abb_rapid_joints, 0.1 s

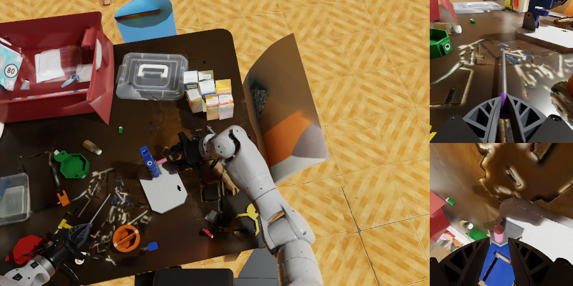R joints -52 -84 50 -59 155 19 -64, 465 132 84, 1 78 -63, -77 -39 -50, 24. L joints 94 1 -14 -90 -73 -51 -14, 240 409 26, 74 -43 -52, -47 -88 6, 15. Camera 69 -40 1194, 38 2 -92, 1 -100 -1
T_ROB_R: MoveAbsJ [-51.8,-84.4,50.4,-58.6,154.6,19.2,-63.5], vmax, fine, tool0;
T_ROB_R: g_MoveTo 23.9;
T_ROB_L: MoveAbsJ [94.1,1.2,-13.6,-89.7,-73.5,-50.9,-14.2], vmax, fine, tool0;
T_ROB_L: g_MoveTo 14.6;

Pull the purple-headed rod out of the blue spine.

T_ROB_R: g_MoveTo 23.4;
T_ROB_L: MoveAbsJ [94.1,0.4,-13.7,-88.8,-73.3,-50.8,-14.3], vmax, fine, tool0;
T_ROB_L: g_MoveTo 0.0;
